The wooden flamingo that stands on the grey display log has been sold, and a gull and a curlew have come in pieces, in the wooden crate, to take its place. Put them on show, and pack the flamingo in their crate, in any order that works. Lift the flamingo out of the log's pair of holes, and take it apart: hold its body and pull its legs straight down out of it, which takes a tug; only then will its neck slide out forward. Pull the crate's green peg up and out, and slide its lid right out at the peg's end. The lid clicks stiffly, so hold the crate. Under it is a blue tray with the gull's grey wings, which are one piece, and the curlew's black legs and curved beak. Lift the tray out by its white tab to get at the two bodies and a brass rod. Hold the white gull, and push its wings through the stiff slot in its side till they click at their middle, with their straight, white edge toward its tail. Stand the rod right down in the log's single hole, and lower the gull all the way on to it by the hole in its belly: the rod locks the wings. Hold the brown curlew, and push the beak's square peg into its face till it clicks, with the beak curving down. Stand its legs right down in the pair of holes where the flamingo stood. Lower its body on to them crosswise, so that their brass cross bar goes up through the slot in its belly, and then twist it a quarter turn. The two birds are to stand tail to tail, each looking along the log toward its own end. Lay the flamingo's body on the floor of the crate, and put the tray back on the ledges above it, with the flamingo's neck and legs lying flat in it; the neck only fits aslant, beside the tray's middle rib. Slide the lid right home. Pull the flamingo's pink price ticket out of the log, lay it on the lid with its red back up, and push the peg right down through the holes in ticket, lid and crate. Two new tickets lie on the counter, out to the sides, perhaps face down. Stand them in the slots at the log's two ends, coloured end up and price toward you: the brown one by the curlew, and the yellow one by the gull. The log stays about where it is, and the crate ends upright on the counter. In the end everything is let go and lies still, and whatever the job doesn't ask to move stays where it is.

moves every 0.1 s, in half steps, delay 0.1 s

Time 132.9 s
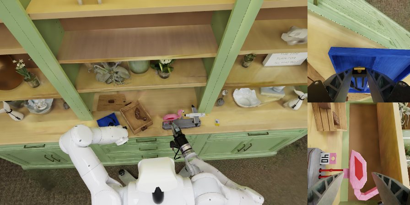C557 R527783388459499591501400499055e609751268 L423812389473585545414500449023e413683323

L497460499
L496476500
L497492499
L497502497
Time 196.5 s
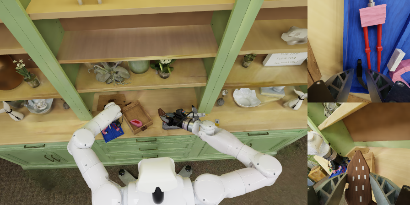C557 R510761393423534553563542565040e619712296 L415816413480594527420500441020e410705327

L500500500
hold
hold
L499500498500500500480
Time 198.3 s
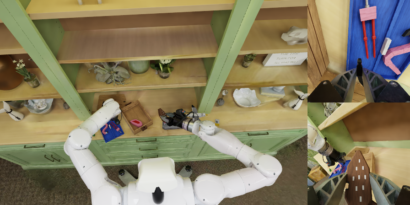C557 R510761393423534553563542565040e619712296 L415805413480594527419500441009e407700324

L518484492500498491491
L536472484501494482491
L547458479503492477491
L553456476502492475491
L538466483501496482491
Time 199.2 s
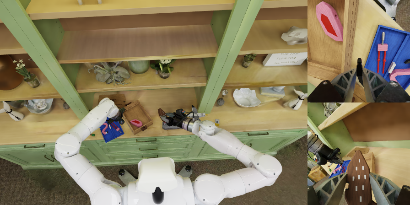C557 R510761393423534553563542565040e619712296 L434792404506596527428522434009e399696316

L553456476502492475491
L551456477502492475491e473510468
L551456477502492475491e473512468
L555458475501492473491
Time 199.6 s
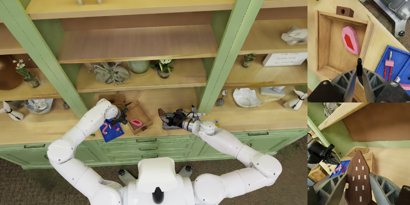C557 R510761393423534553563542565040e619712296 L443785399519594528436533431009e394696310

L549462478500494476491
L550460480499492474491
L555458480495490469491
L536472488497494479491
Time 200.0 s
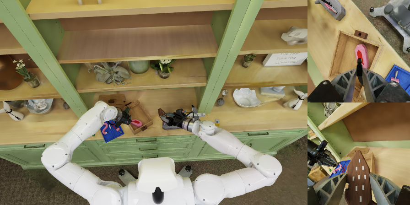C557 R510761393423534553563542565040e619712296 L456776393538589527449544427009e391697305

L530480493494492481491
L541482488488490473491
L540482495484490470491
L532490499482490469491
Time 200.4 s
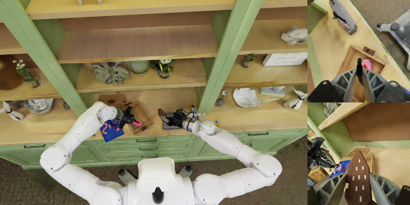C557 R510761393423534553563542565040e619712296 L464772391551583523461547420009e390699305

L531494501480490470491
L530496499478490470491
L531494501479492472491
L531494501479492472491
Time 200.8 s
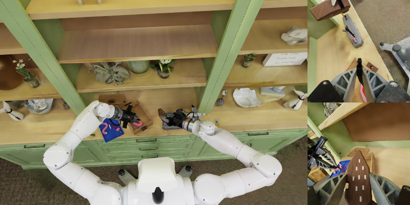C557 R510761393423534553563542565040e619712296 L470771391566574516475542413009e391702307

L533496500480492470491e507534515
L532496499480490470491e506536513
R496476500502492505490 L532496499478490470491
R491450500507486510490 L533494500478492470491
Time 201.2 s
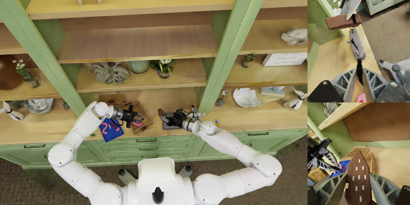C557 R509761392422534552562542566040e619712297 L477769390579560511489532406009e392707310

R490430507512484512490 L530496499481492471491
R488424508513480514490 L529498500482492475491
R493444508511486510490 L520500500485494482491
R493444510510486508490 L520498500488496483491
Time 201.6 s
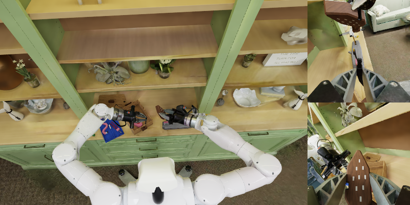C557 R507748392413523544549542576040e618712298 L483768390589545508499520402009e393712312

R488432503512482512490 L522496499487494482491
R488424508513482514490 L522498499486494480491
R486426504513480514490 L524496500484494479491
R482424504514478516490 L526496499483494477491
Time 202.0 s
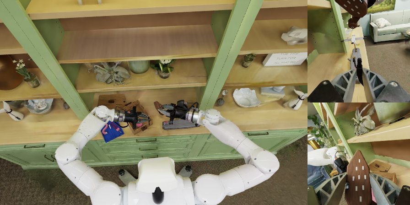C557 R504736392406512533535540585040e617712302 L487766390594533508505510401009e394716313

R487442506512484512490 L522498499487496482491
R481466497510480513490e480518538 L523498498485494481491
R472478486511472519490e472528550 L530494499481492473491
R463510482507472521490 L534496498478492470491
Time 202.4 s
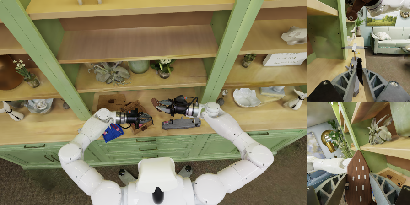C557 R500725390402500517516535592040e613713310 L492765390598519509510498401009e396720314

R463536482506476517490 L530500498480492474491
R474536486502484510490 L520498500487494482491
R482534490501490506490 L517498499492496486491
R487528491501490506490 L517496499492496486491
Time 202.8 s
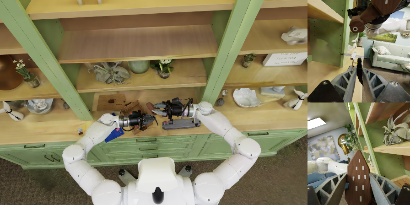C557 R494730387401489502498532595040e606719319 L497764390599504513513484402009e397726314

R484530490500490504490 L515498500490496487491e505526496
R488524492500494504490 L513500499491498491491
R491516495500496504490 L511498500494498492491
R493514494499496503490 L511498500494498492491
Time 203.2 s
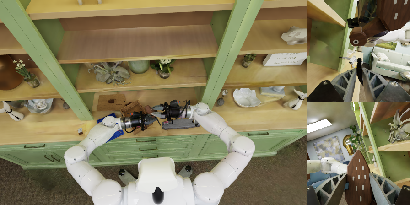C557 R491734384401485496491531595040e603722322 L500764389599497515514477404009e398730314

R494512496501496502490 L512498501494498492491
R494512496501496502490 L512498501494498492491
R494512496499496503490 L510498502494496492491
R497508497 L507498501494496492491
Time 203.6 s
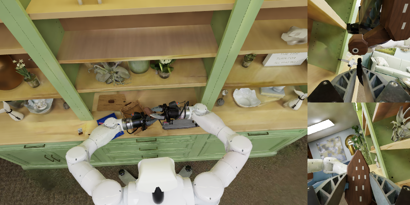C557 R489737383402483492487530595040e601724324 L502763390598491517514471405009e399732314

L508498499496498491491
L506498499
L504500500
hold
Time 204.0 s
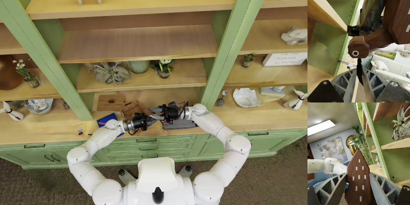C557 R489737383402483492487531594040e600724325 L503763389598488518514469406009e400734314

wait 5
L498500501
L496498500502498499491
L494496501501498497491
L492498501501498497491
L492496501
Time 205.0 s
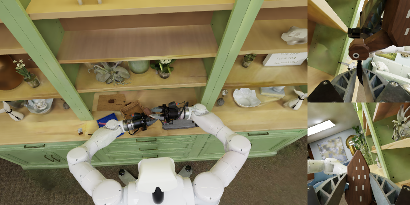C557 R489737383402483492487531594040e600724325 L502762390597486519514470406009e399734314

L490494502
L492492501
L492490501
L494490501
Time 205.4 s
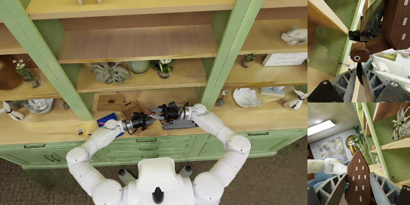C557 R489737383402483492487531594040e600724325 L501761390597486520515470406009e399734313

L494490501
L492488501
L490484502
L492488501
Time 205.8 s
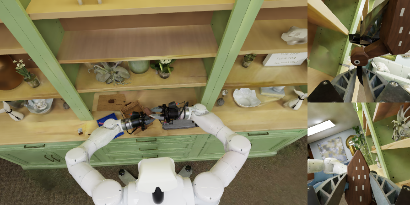C557 R489737383402482492487531594040e600724325 L500759390597486520515470406009e398733313

L495488502
L491484504
L491484504
L491484504
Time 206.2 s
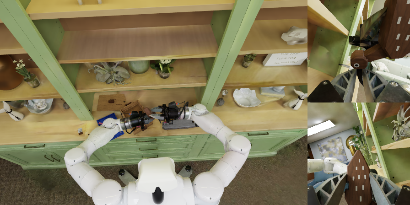C557 R489737383402482492487531594040e600724325 L499758391597486519514470406009e398732312

L495488502
L495488502
L495490504
L495492504
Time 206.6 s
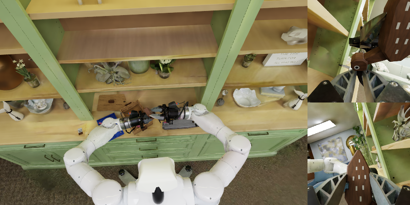C557 R489737383402482492487530594040e600724325 L498757391597486519514469406009e397732312

L495490504
L495490504
L495492504
L495492504
L495490504
L497494503
L499496503
L501498502
L503502501
L503502501
L503502501
hold
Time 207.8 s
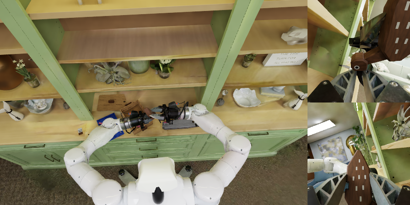C557 R489737383402483492487531594040e600724325 L499758391597486520515470406009e397732312

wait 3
L502502499
hold
L504504498
L504506498
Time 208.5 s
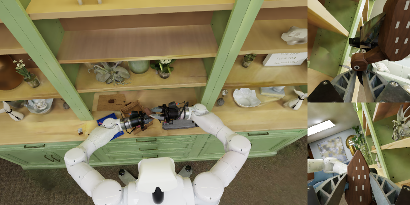C557 R489737383402483492487531594040e600724325 L499758391597486520515470406009e398732312

L504506498
L503504497
L503504497
L503504497
L503504497
L503504497
L503504497
L503504497
L503504497
L503504497
R499498498500500500514 L503504497
R499498498500500500510 L503504497
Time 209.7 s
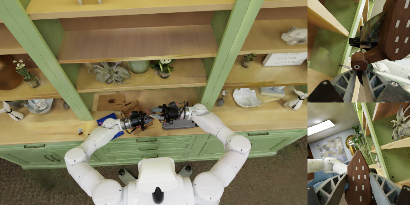C557 R489738383402483493488531594040e600725325 L499758391597485520515470406009e398732313

R500498500501500502508 L501504497
R502500504
R502500504
R502500504
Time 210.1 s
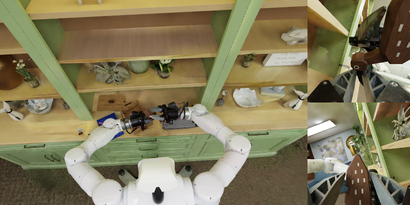C557 R489737383402482492487531594049e600725325 L499758390597486520515470406009e398732313

R502500504
R502500504
R516502506
R531504506
R544510509500502496500
R546514510500504491500
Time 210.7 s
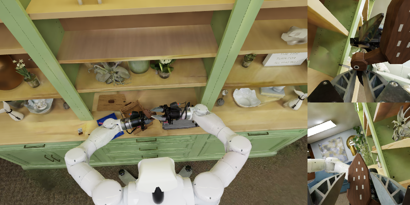C557 R493738383402482492487530594049e601724324 L499759390597486520515470406009e398732312

R542518510500504485500 L489498500509496500491
R538520507499504478500 L478496501516490502491
R527520506498506472500 L467494500520486504491
R516522506498508466500 L464492499524484505491
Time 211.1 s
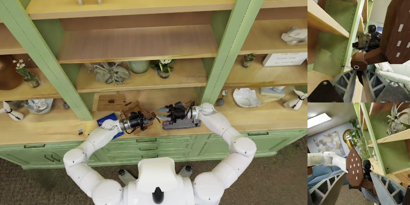C557 R501743385400497495495533594049e605720320 L496758391596485524520479404009e395732309

R506522504499508463495 L458490499529480507491
R503520503499508463495 L454492496529478507491
R503518501499506463500 L450490496531478506491
R503520501499506463500 L452492495532480508491
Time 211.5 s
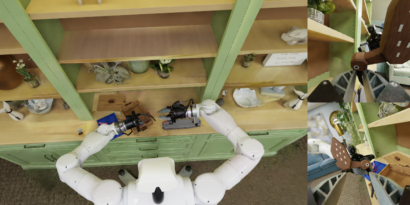C557 R501748385402521500507535593044e609715317 L488756391593483533533499406009e390730303

R502518504499508463500e503486497 L453492497530478508491
R502520504498508461500e500488500 L451490498529478507491
R500514504499506463500 L453492497531480506491
R499516503499506463500 L455494498531480506491e487510462
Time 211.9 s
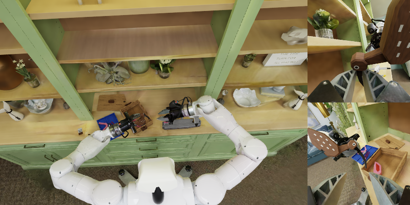C557 R502754386414550504524533591044e608710317 L477754391587479544548525416009e386728295

R499516503501506462500 L464498499528478509491e490514463
R499518503501506462500 L468498501527478512491
R499520503499506463500 L478500505527480516491
R499522503498506461500 L486506508524480520491
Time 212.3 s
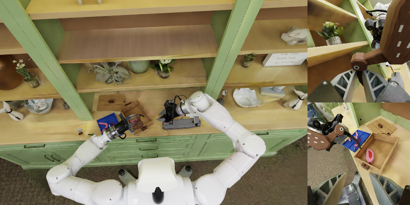C557 R503759387431572508537526589044e604705322 L471755391582477552556546431009e384729290

R500520504498506461500 L497512508522480521491
R500520504499506463500e450420531 L502516510521480523491
R505522506498508461500 L507518510520480524491
R514524511501508458500 L505514511521480523491
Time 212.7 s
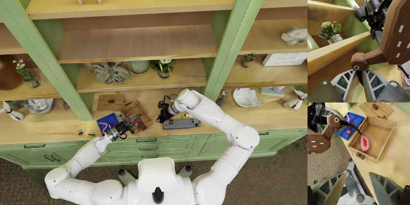C557 R501763386449586508545519587044e596696328 L471759393578483560556563446009e384730287

R514522511501508458500 L507516510521480523491e501514487
R514522511500508461500e397396509 L507516510520480524491e501516488
R517516512500506467500 L510514508520480524491
R517512514502506471500 L510514508521482523491
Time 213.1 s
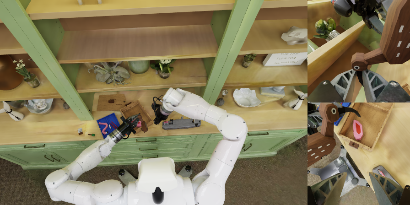C557 R502768386473596508552508585044e579676331 L471764396571488570549580464009e384732285

R510508508500504480500e433458497 L512516508521482523491
R508506507502502486500 L511518510520480524491
R509502511503504492500 L516516506520482524491
R504500505e474476490 L518512505520482524491
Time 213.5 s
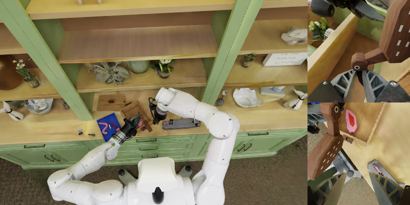C557 R503770387486599508555500584044e566668331 L472769400560490579534593486009e385735286

R504498505e472472486 L521508502517480523491
R508496507 L526500499515480524491
R507498506 L533492496513482525491
R502498504e475480487 L535486495513480525491
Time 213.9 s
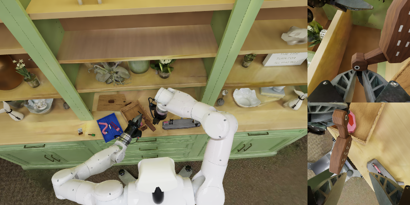C557 R504770387487599509555500583044e563665329 L474770401550491586518598500009e387739288

Re467474484 L537482494513480525492
R510498507 L541482493513482523492
R507498506 L530486493508490512492
R502498504e472482486 L526486495505492511492
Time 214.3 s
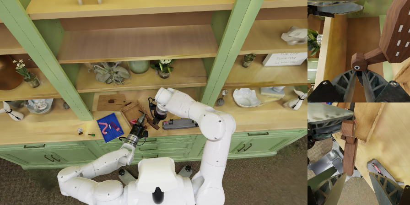C557 R504770387487599509555500583044e558662327 L479768401538491592500600509009e391743292

Re464478483 L517488499507488515492
R510496507 L526484495508490512492
R508496507 L520490495505494506492e516522506
R502498504 L518490496505496506492e515522504
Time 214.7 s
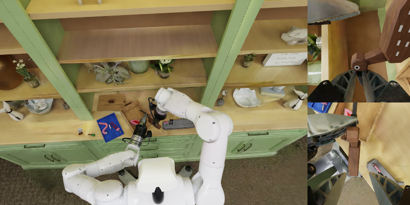C557 R504770387487599509555500583044e554659325 L483767400531491595489599513009e394746296

Re473486488 L513490499506492508492
Re465484485 L515488500507492510492
R510498507 L516490497504494509492
R507498506 L513492499503494507492e514518502
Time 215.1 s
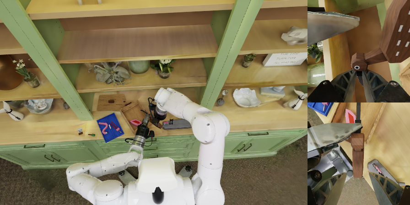C557 R503770387487599508555500583044e550658324 L484766400526490596482597515009e397749298

R502498504 L512492497e510520493
Re489496496 L504494500
Re489496496 L501494502
R504498505 L503494501
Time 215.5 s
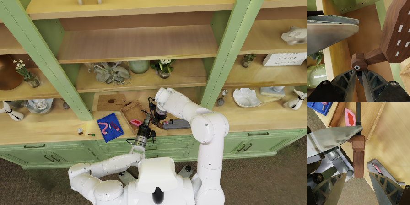C557 R503770387487599508555500583044e549657324 L485766400524490597479597515009e398751298

R502498504 L502494499
R502498504 L502494499
R502498504 L502494499
R502498504 L502494499
R502498504 L502494499
R502498504
hold
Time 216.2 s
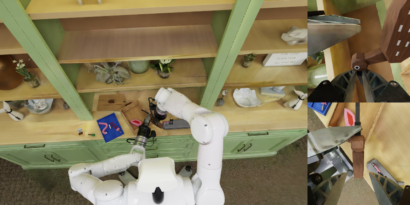C557 R504770387487599509555500583044e549657323 L485765400524490596479597515009e398751298

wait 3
R496508502502500504490
R495518504502500505490
R496532502502500505494
R494538501502500505500
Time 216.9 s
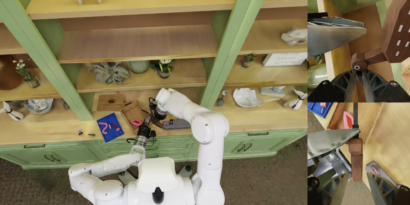C557 R503771389484598511555500583035e550658324 L485765400524490596480597516009e398751298

R497528497
R498524496
R497524499
R497524499
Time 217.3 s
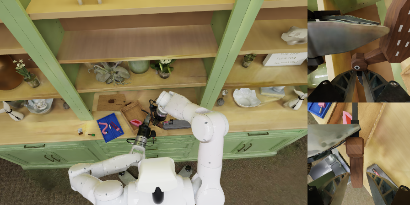C557 R502777390482598512555500583035e550660326 L485765400524490596480597516009e398751298

R497520499500502500500
R496516502
R497516499
R497516499
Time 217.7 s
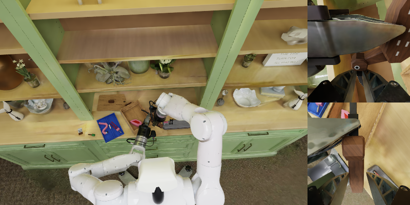C557 R501780390482598512556500583035e549661327 L485765400524490596480597516009e398751298

R499512498
R499510498
R499508498
R499506498500500500465
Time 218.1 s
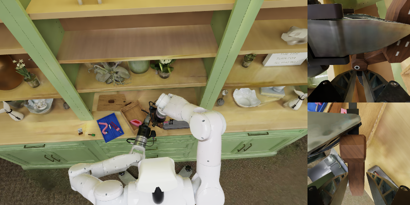C557 R501782390482598512556500583035e549662328 L485765400524490596480597516009e398751298

R500504500500500500465
R499504498500500500474
R501504497500500500474
R501502497500500500474
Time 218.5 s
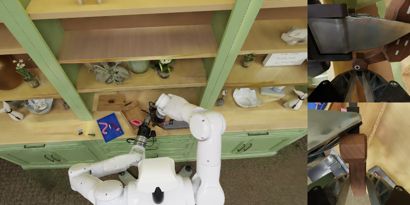C557 R501782390482598513556500583026e549662328 L485765400524490596479597516009e398751298

hold
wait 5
L500500500500500500514
L500500500500500500511
L500500500500500500508
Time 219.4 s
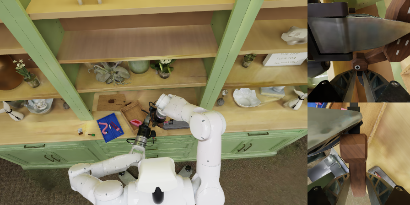C557 R501782390482598513556500583026e549662328 L485765400524489596480597516019e398751298

hold
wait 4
L496502486
L492504473
L484512464496500502500
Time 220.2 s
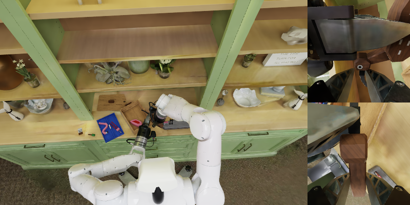C557 R501782390482598513556500583026e549662328 L485765397525489596480597517019e397750296

L478514462493500503500
L473516464486500508500
L471518469483500512500
R503500501501490497490 L468520482480502518525e467464465
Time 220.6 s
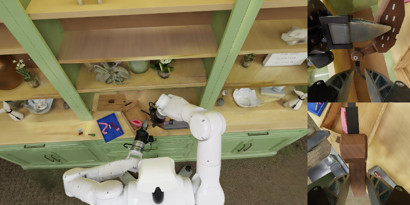C557 R501782390482598513556500583026e549662328 L481767390525498597475596509019e392747290

R506498504501482497490 L467524491474504520525e467460466
R507496506501476497490 L459518501470502522515
R511496506503472497490 L461516506471502524500
R512496508505468496490 L458510510474502525500
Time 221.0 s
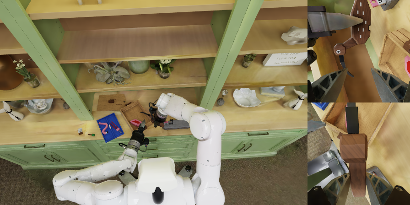C557 R503782390483598511541497591026e549662328 L474773389527523594460591489044e386738286

R514496507504464494490 L460514509471502524500
R514494507504462494490 L452516511471502524500
R514494507502462495490e511506504 L448516510473504523500e490472492
R514494507502464495490e513506505 L437520511474502525500e491474489
